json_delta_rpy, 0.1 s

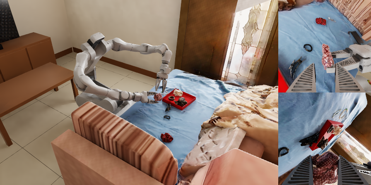R 609 60 151, 53 78 -32, -47 59 66, 73. L 610 107 210, 16 -61 -78, -69 -63 35, 57. Camera 1319 -1300 1257, -46 69 -56, 83 55 0

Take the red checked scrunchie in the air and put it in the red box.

{"right": {"grip": 0.57}, "left": {"position": {"x": 2.1, "y": -2.9, "z": 1.8}, "rotation": {"roll": 0.0, "pitch": 0.1, "yaw": 0.2}, "grip": 0.48}}
